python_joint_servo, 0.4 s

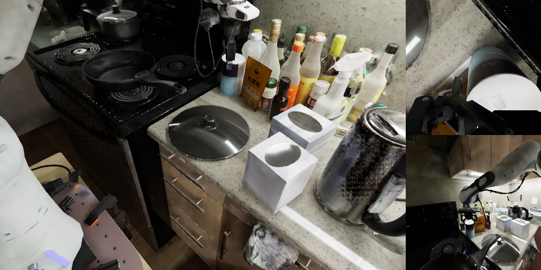R joints 10 43 0 -76 -1 119 54, 726 132 117, -1 0 -100, 68 73 -1, 88. Camera 73 -393 534, 52 52 -68, 71 -71 0
arm.servo_j([0.180, 0.744, 0.000, -1.329, -0.010, 2.083, 0.951])
arm.gripper.move(0.088)

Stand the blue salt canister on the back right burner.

arm.servo_j([0.171, 0.786, -0.001, -1.279, -0.007, 2.080, 0.943])
arm.gripper.move(0.086)
